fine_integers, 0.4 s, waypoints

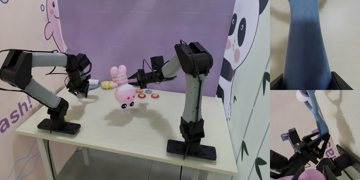R 267 38 171, 1 96 -29, -41 -26 -88, 19. L 188 276 95, 33 1 -94, 2 -100 -1, 44. Camera -698 -236 666, 85 21 -48, 24 -97 1
26700,3821,17060,-18304,4003,2792,1896,18777,27562,9514,-30860,-293,-5244,4426

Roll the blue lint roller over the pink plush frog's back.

24254,8249,16200,-17342,3649,3147,1247,18746,27539,9562,-30866,-320,-5266,3715
